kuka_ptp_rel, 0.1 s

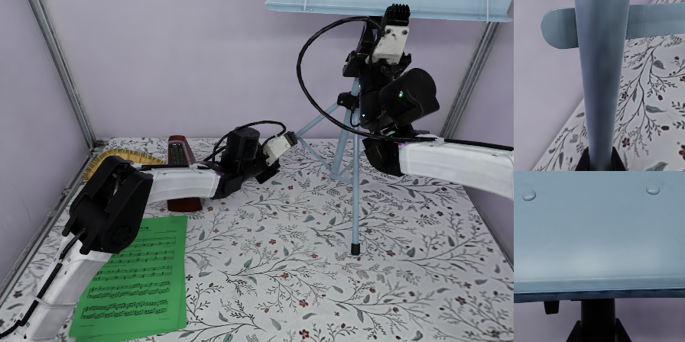R joints 32 109 85 65 27 -18, 483 -193 468, 81 -4 58, -1 -100 -5, 23. L joints -38 145 112 14 -7 37, 561 -23 113, 81 -50 -32, -58 -56 -60, 12. Camera -165 8 671, 76 2 -65, 2 -100 -1

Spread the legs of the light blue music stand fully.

R: PTP_REL {A1 0.02, A2 0.46, A3 -1.03, A4 1.47, A5 0.05, A6 0.08}
R: GRIP(0.0)
L: PTP_REL {A1 -0.05, A2 0.62, A3 -0.32, A4 0.97, A5 -0.05, A6 0.00}
L: GRIP(0.0)
